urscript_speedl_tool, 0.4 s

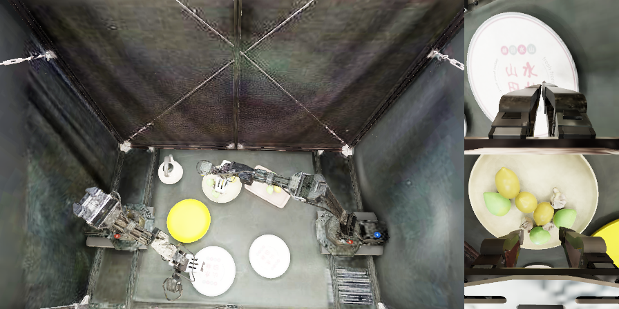R -65 1178 446, -33 94 8, -24 0 -97, 53. L -145 1210 70, 37 90 -21, -89 41 20, 0. Camera 1252, 0 89 45, 100 0 0

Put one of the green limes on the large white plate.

speedl(in_tool([-0.020, -0.004, 0.015, 0.00, -0.01, -0.01]), a=5) # right
rq_move(0) # right
speedl(in_tool([0.002, 0.002, 0.016, 0.00, 0.00, 0.00]), a=5) # left
rq_move(255) # left
